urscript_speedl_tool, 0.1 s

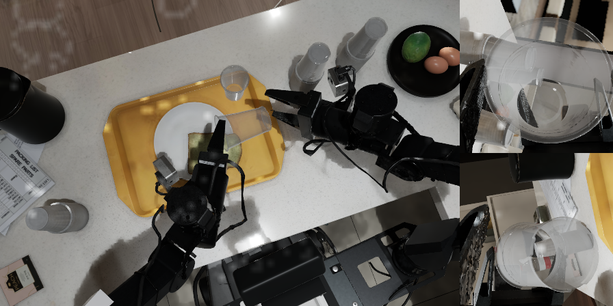R 84 611 193, -87 32 39, 26 95 -19, 75. L -15 608 139, 18 28 94, 5 -96 27, 69. Camera 865, 0 99 17, 100 0 0

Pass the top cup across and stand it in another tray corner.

speedl(in_tool([0.052, 0.034, -0.062, -0.30, 0.06, -0.49]), a=5) # right
rq_move(76) # right
speedl(in_tool([-0.040, -0.043, 0.004, 0.05, -0.07, 0.68]), a=5) # left
rq_move(83) # left
